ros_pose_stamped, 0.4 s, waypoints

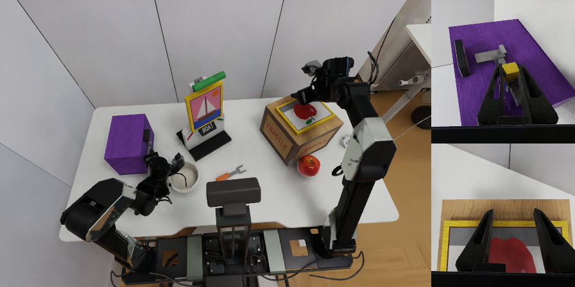R 484 -273 211, 67 30 -68, 40 -91 0, 49. L 336 278 82, 90 28 -33, -32 -9 -94, 20. Camera -85 49 829, 52 -1 -86, -5 -100 -2
right_pose: {position: {x: 0.4840, y: -0.2729, z: 0.2106}, orientation: {x: -0.896, y: -0.190, z: -0.393, w: 0.082}}
right_gripper: {position: 0.0495}
left_pose: {position: {x: 0.3361, y: 0.2778, z: 0.0817}, orientation: {x: -0.654, y: 0.490, z: -0.339, w: 0.466}}
left_gripper: {position: 0.0196}

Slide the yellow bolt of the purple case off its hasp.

right_pose: {position: {x: 0.4930, y: -0.2585, z: 0.2014}, orientation: {x: -0.896, y: -0.190, z: -0.393, w: 0.082}}
right_gripper: {position: 0.0504}
left_pose: {position: {x: 0.3345, y: 0.2781, z: 0.0817}, orientation: {x: -0.657, y: 0.490, z: -0.338, w: 0.463}}
left_gripper: {position: 0.0302}
